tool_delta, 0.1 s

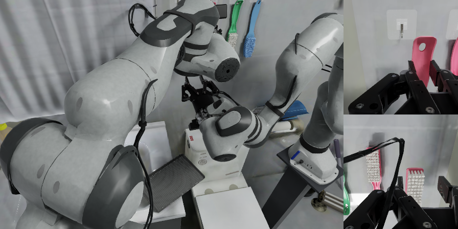R 84 550 745, -22 -15 96, -97 2 -22, 53. L 68 363 814, -19 9 98, 98 0 19, 25. Camera 966, 0 71 71, 100 0 0

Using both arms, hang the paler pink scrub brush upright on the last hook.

R541503489492525499493 L510491511500482500475
